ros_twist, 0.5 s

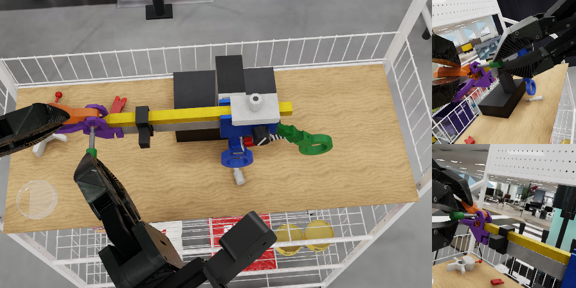R 481 166 226, 88 46 -14, 0 -28 -96, 11. L 540 209 238, 50 -79 -35, 12 46 -88, 13. Camera 239 38 774, 43 -3 -90, -8 -100 0

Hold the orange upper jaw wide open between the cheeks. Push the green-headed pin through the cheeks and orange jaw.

right_twist: {linear: {x: 0.012, y: 0.001, z: -0.001}, angular: {x: 0.00, y: 0.00, z: 0.00}}
right_gripper: {position: 0.000}
left_twist: {linear: {x: -0.001, y: 0.001, z: -0.001}, angular: {x: 0.00, y: 0.00, z: 0.00}}
left_gripper: {position: 0.000}
